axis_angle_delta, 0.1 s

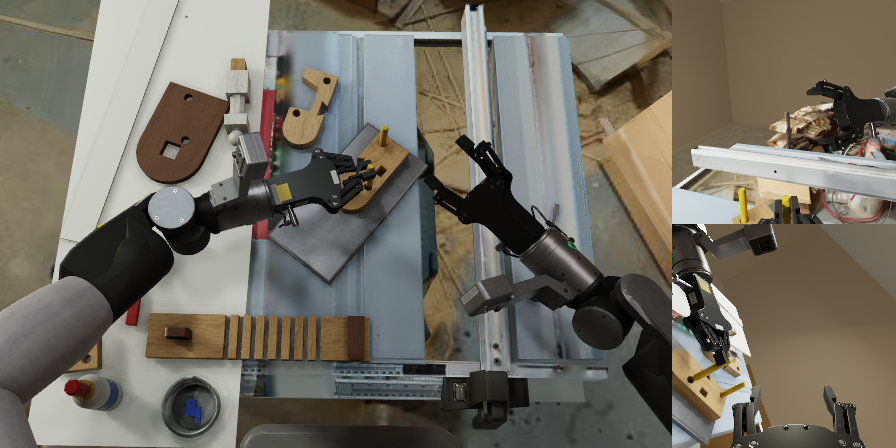R 506 -106 168, 71 70 8, 29 -39 87, 69. L 534 -4 86, 32 -95 -7, -95 -32 0, 9. Camera 172 32 909, 33 0 -95, 1 -100 0

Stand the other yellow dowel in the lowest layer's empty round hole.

right gripper: 7.0
left position: -0.1 0.0 -0.4; rotation: -0.33 0.65 -0.69 0.1; gripper: 0.0
